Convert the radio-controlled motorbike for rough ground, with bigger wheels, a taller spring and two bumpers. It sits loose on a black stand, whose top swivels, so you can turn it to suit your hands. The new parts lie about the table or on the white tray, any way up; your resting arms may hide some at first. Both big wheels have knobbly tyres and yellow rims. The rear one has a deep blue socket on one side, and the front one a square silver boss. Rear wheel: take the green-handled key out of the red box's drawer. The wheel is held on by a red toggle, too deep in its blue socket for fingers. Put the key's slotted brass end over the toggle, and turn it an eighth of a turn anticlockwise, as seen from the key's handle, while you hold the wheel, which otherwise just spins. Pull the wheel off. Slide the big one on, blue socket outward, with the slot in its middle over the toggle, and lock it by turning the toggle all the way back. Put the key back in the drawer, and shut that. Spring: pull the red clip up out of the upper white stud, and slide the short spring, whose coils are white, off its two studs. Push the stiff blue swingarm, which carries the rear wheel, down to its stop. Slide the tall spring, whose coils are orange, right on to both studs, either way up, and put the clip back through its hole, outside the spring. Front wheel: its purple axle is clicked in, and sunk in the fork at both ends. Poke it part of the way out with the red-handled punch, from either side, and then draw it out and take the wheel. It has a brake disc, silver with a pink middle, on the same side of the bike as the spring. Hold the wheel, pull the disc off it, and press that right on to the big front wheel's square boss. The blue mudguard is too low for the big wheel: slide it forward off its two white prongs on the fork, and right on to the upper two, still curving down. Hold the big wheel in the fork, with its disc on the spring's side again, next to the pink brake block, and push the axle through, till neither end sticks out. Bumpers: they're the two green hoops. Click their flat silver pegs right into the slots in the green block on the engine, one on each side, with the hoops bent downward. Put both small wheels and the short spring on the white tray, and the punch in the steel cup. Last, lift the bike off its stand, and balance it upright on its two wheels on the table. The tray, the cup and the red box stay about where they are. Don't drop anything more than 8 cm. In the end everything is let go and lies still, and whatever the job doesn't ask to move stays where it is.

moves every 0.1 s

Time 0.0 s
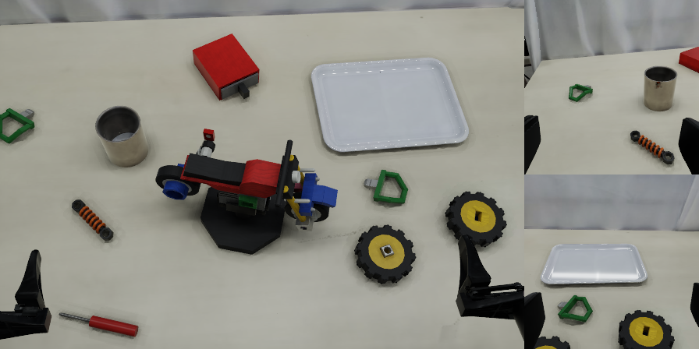C563 R573635303495521598599492507100 L423638295493525597599511505100

R496487506496498500492 L502500501497500495492
R491475512493496500492 L505499501494500491492
R488462517491495500500 L507499502492500487500
R485461522492494500491 L509499502491500485492
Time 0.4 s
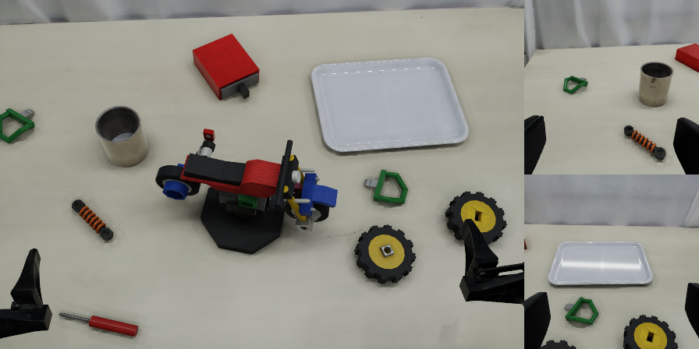C563 R570627306491529595599493511090 L424639295495531595600503504091

R484466526491494500491 L509502502491500484492
R483470529490494499500 L509504502490499485500
R488479520493496499500 L506502501493500489500
R487483522494496499492 L506502501493499489492
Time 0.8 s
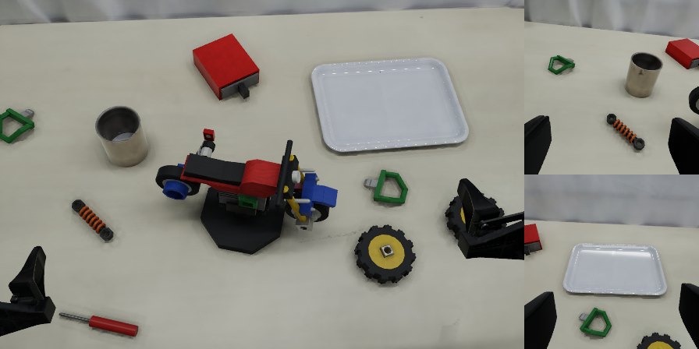C563 R565618314485538591598493518082 L426640295499539592599489505084

R485485527493496499492 L507503501492499488492
R482482534492495499500 L508504501490498488500
R487485525495497499500 L506503501493499491500
R485489526495496499491 L506503501493498491492
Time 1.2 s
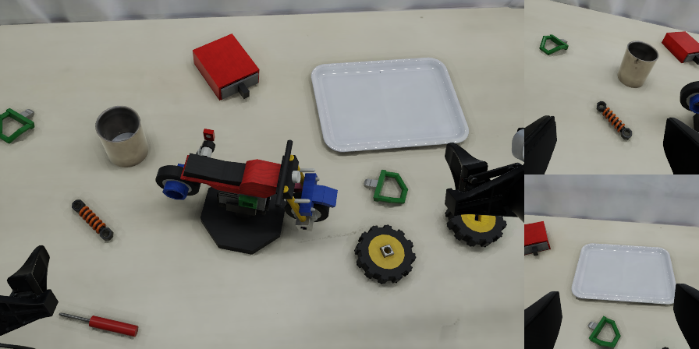C563 R560614323482545588597494523074 L428642295502547589598479508076

R482493529493496499491 L508504501491498489492
R478492536492495499500 L509505501489497487500
R484493525495496499500 L507503501492498490500
R483496525495496499492 L507504501492498491492
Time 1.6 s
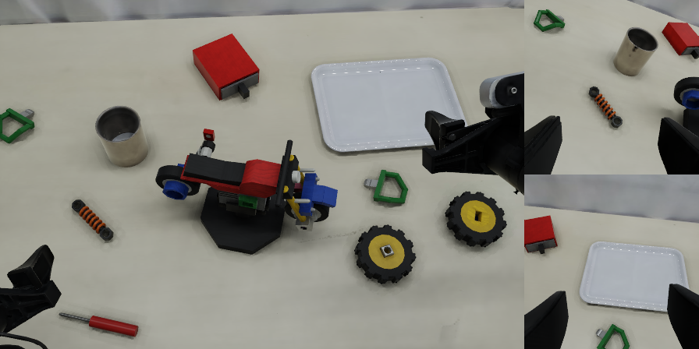C563 R554613332480553582596495527066 L430643296505554584594470513069

R480500529494496499492 L508505501491497490492
R475500535494495499500 L509505500489496489500
R482499525496497499500 L507503500492497491500
R481502524496497499491 L508504500492497492492
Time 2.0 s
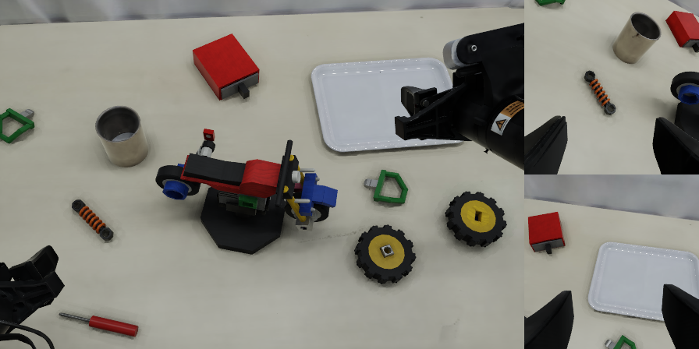C563 R548614341477558578595495532058 L432645295508561579591462519061

R478505527495496499491 L509505500491496491492
R475507533494496498500 L510506500488495490500
R482505523496497499500 L506504500492496493500
R481507522496497499492 L506504500491495494492
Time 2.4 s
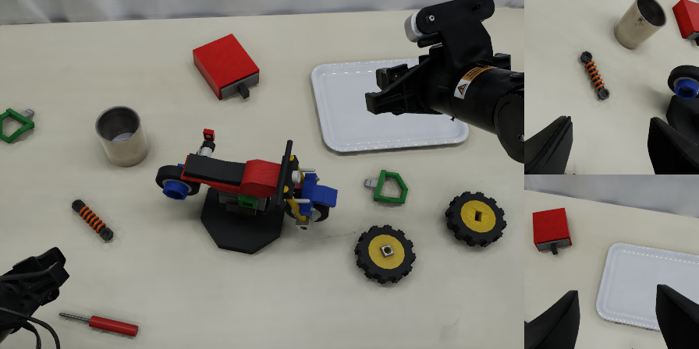C563 R541617350476563573594496535050 L434647295512567573585455527054

R478510524495497499492 L506505500490495494492
R473513529494496499500 L508507499488493492500
R471517529494496499494 L508508499488493492492
R471519528494496499494 L508508498487492493492
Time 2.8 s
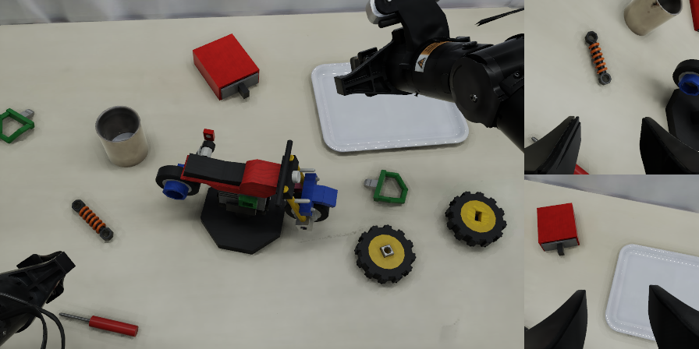C563 R533623359474569568592496539040 L437650295514575565579452539043

R471521527495496498500 L508508498487492493500
R471522526495496498500 L508508498487492494493
R472524524495496498500 L508508498487492494494
R472524523495496499500 L509508497486492494500
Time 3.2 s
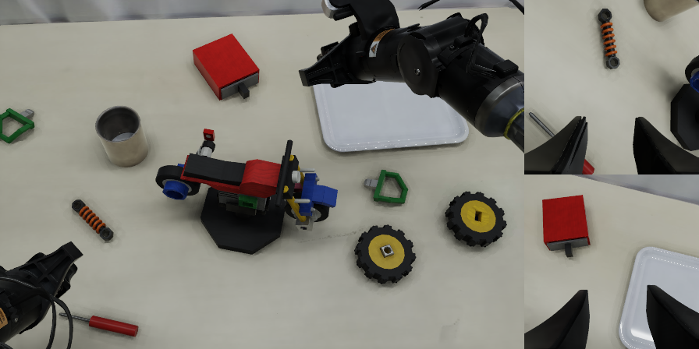C563 R523632367473573562590497543038 L439653294514582556571453552035

R473526521495496499500 L509509496486491495500
R472527520495496499500 L510509495486490495500
R472528519495496498500 L510509495486490495500
R473530517495496498500 L508509496487490497500
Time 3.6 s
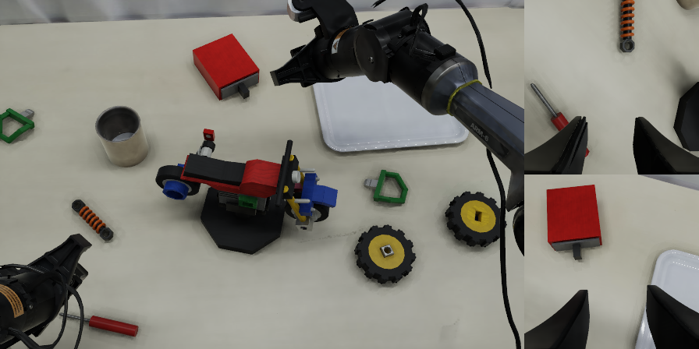C563 R515642373472578556589498546038 L442656292514589544562457566035

R474531515496496498500 L508509495487490497500
R474531514496496498500 L508510494486489497500
R474532513496496498500 L508510494486489498500
R475533512496496499500 L509510493486489499500
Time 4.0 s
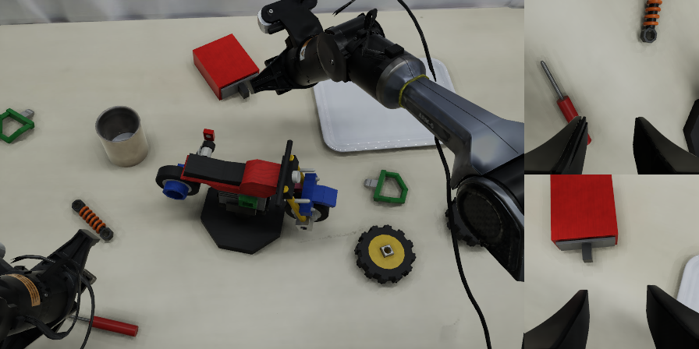C563 R507654378473581551587498549038 L444659291512594533553466577035

R476534511496497499500 L509509493487488499500
R478534511497497499500 L509510492486487500500
R479535511497497499500 L509511491485486501500
R483528509498498499500 L507510491487488501500
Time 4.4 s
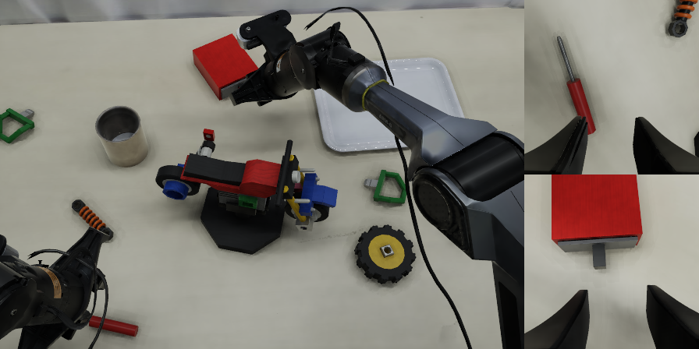C563 R500668381473584547586499552038 L447662289509597521542477588035

R486525511 L508511490486486503500
R488521513 L508512489485486504500
R490514511 L507510490488487504500
R494507506 L505513490489489504500
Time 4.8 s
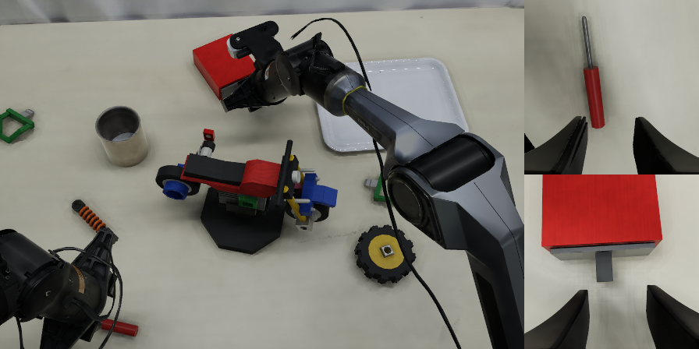C563 R497676384473585545585499552038 L449666287504600509530490595035

R496500503 L505514491490489504500
R497496502 L504513492492491504500
R497495502 L503512495495494502500
R497496501 L502511497497497501500
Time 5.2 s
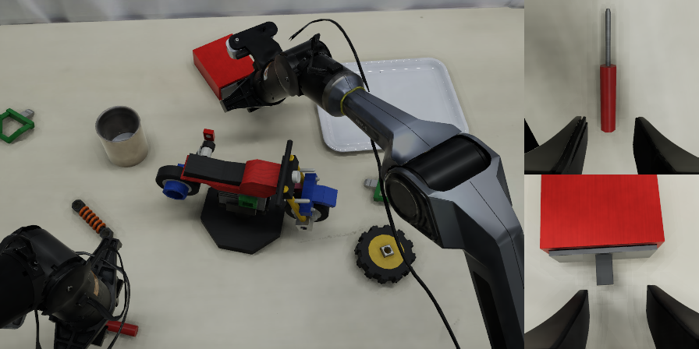C563 R497676384473585546585499552038 L450669284500600502522498597035

R497496501 L502511499
R498497500 L501512498
R498497500 L500512497
R498497500 L500512497
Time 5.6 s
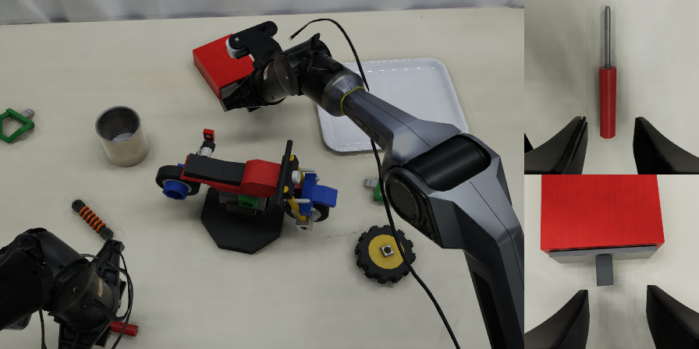C563 R497676384473585546585499552038 L450672285500600501522499598035

R498497500 L500510497
R498497500 L500507497
R498497500 L500504497
R498497500 L500503497
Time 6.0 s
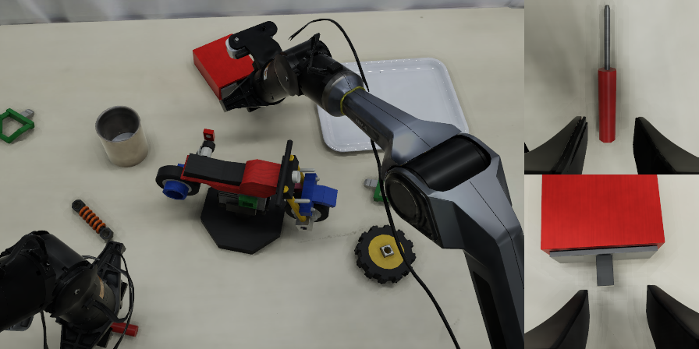C563 R497676384473585546585499552038 L450674285500600501522499598035

R498497500 L500503497
R499498501 L500503497
R499498501 L500503497
R500498501 L500503497
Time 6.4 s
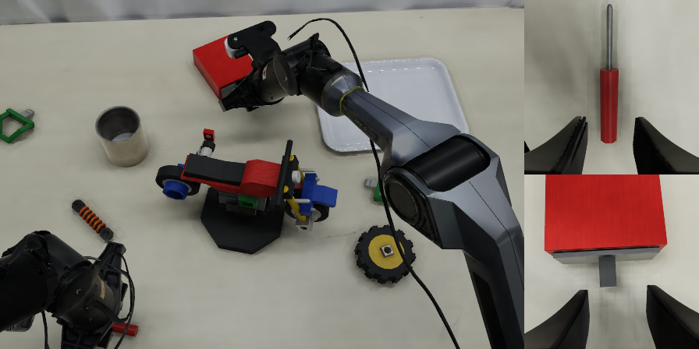C563 R496676384472585546585499553038 L450674284500600501522499598035

L500502498
hold
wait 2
R496503504 L500508500499499501500
R493507506 L500514500
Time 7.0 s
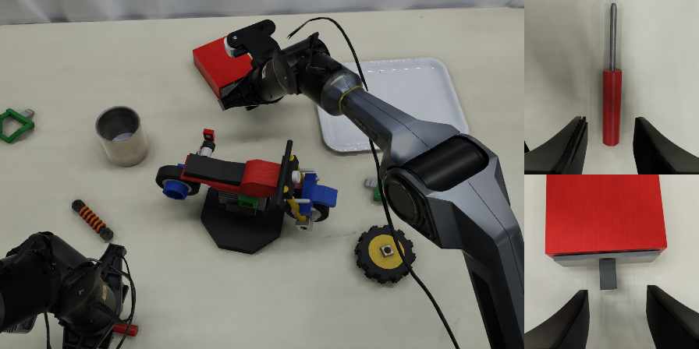C563 R496675385472584546585499553038 L450676284499600499521501598035

R493509505 L500514501
R495511503 L500513501501499500500
R496511503500500500500 L500511501
R497509504 L500511501
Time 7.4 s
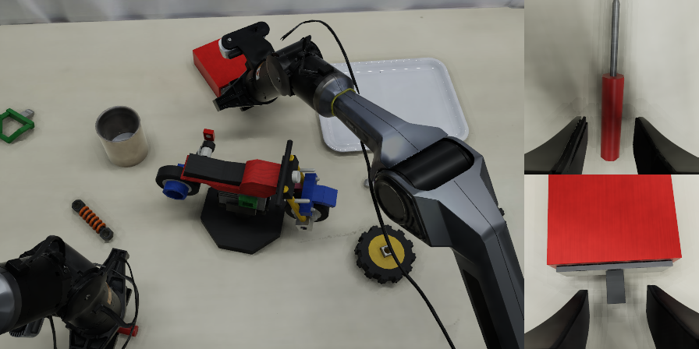C563 R494678386472584546585500553038 L451680284499600500519501598035

R497507504 L499510502
R497506504 L500508502
R497506503 L499507501
R498507503 L499508501
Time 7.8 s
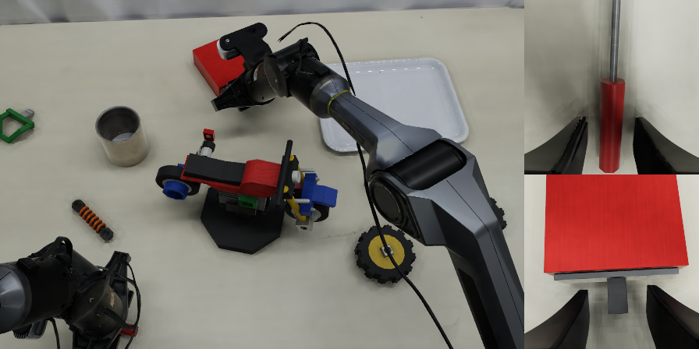C563 R493680387471584546585500553038 L451683284499600500519501598035

R499506502 L499506501
R499505501500500500461 L499503501500500500465
R500503501500500500461 L499501501500500500465
R500502501500500500477 L499498501500500500480
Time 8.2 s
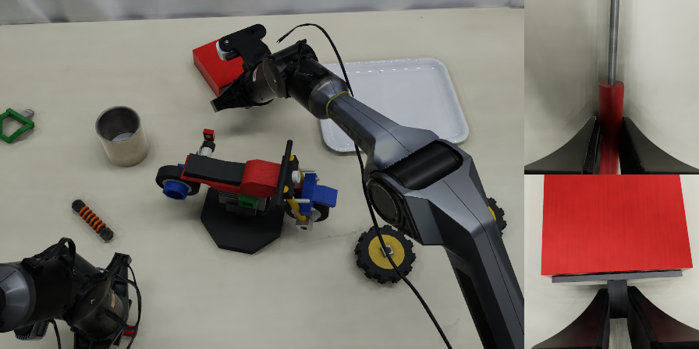C563 R492681388471584546585500553012 L451684284499600500519500598015

R500502501500500500489 L500498501501500499486
R500502501500500500489 L499498501501500500486
R500502501500500500489 L499498501501500500486
R500503500 L499498501
R500502501 L500498501
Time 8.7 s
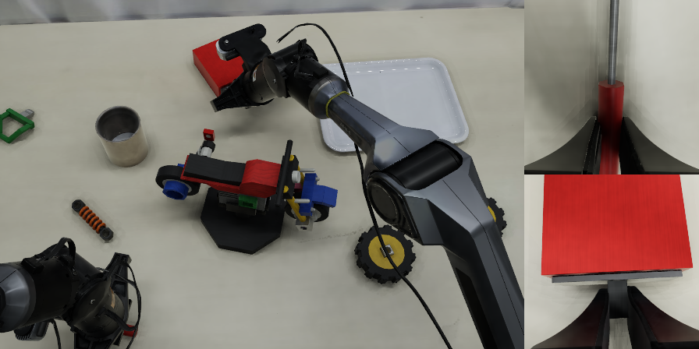C563 R492680388472584546585500553012 L451684284499600500518500598015

R500503501 L500498501
R500502500 L500498501
R500502501 L500498501
R500503501 L500498501
R500502500 L500498501
R500503500
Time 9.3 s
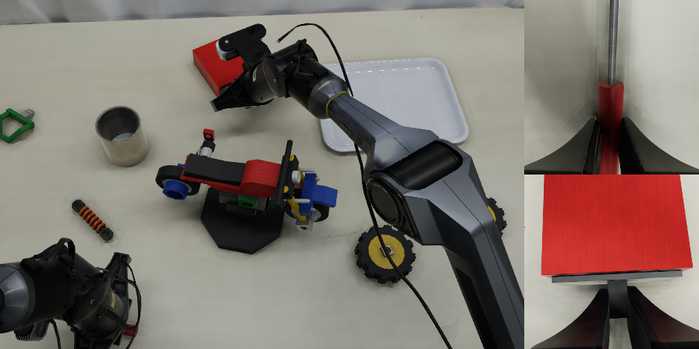C563 R492680388472584546585500553012 L451684284500600500518500598015

R500503501
R500503501
R500502501
R500502501
R500502501
R500503500
R500503501
R500503500
R500502501
R500502501
R500502500
R506501491 L499486501
R511501481 L499471501
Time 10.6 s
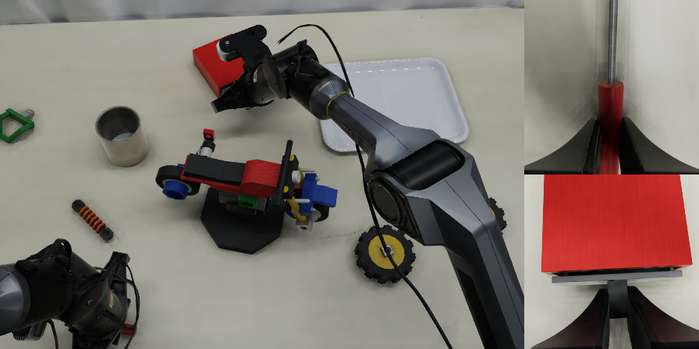C563 R493681386471584546585500553012 L450681284500600500518500598015

R516502474 L498469511500506500490
R517502471 L496473521500510500490
R517502471 L492484532500517500490
R517502472 L489491538500520500490
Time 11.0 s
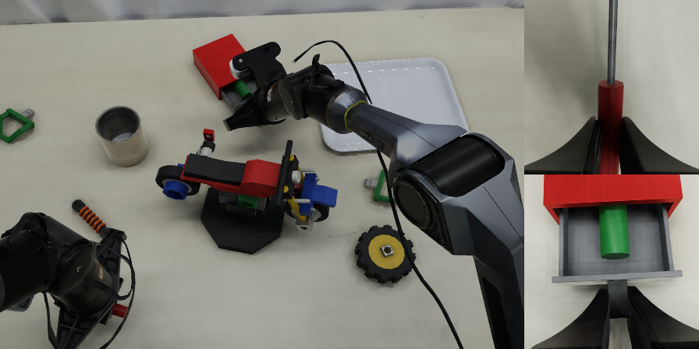C563 R499681378472584546585500553012 L448673291500600501530499596015

R512502480 L491497530500516500490
R512502481 L487501530499516500490
R513502479 L483502532499517500490
R512502481 L485501528499515500490
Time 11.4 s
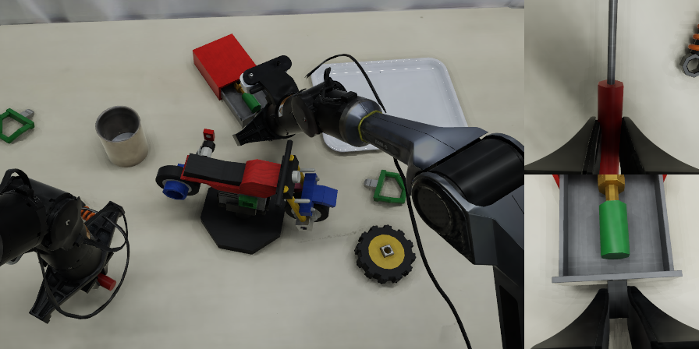C563 R503681371472584546585500553012 L443673301499600501547500588015

R507502489 L483502529500516500490
R504501495 L479503531500516500490
R502501497 L480503528500515499490
R502502498 L477503528500516499490
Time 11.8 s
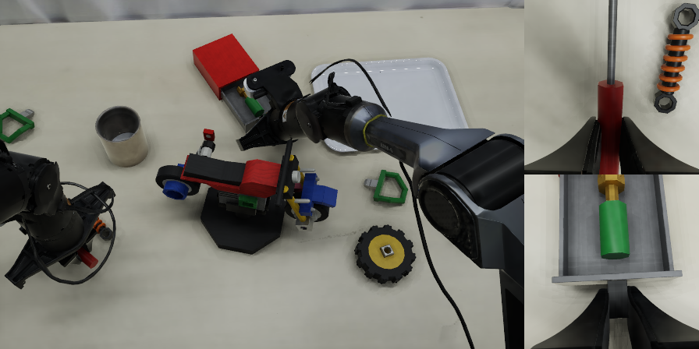C563 R504681370472584546585500553012 L436673309499600501562500579015

R501503498 L474503528500516499490
R502504499 L475504526500515500490
R501503499 L472504525500516500490
R501503499 L469505524500516500490
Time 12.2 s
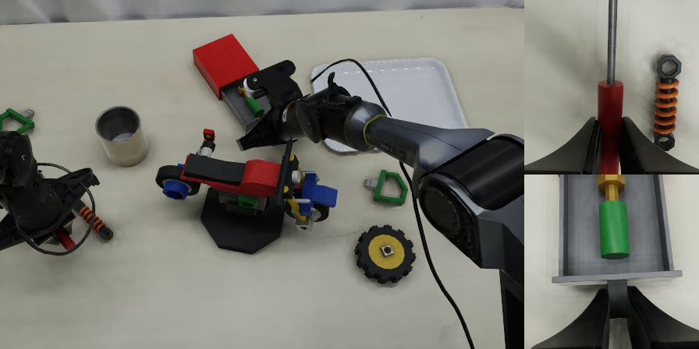C563 R504681370472584546585500553012 L427674316499600501574500567015

R501503499 L469505523500516500490
R501503499 L472507520500513499490
R502503499 L476508516500511499490
R501503499 L481508513500509499490
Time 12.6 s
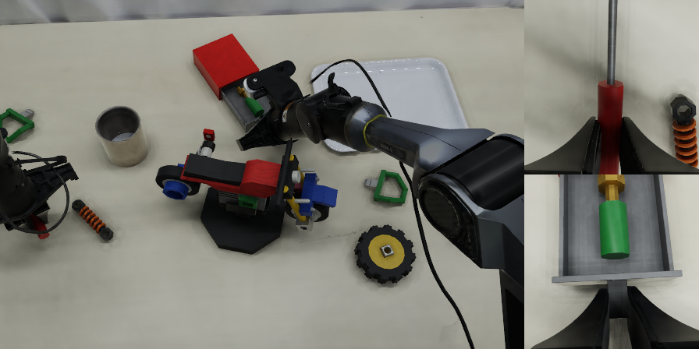C563 R504681370471584547585500553012 L417676321499600500583501555015

R501503499 L485507511500507499490
R501503498 L491509509501504499490
R502503499 L495510507
R501503499 L498511506
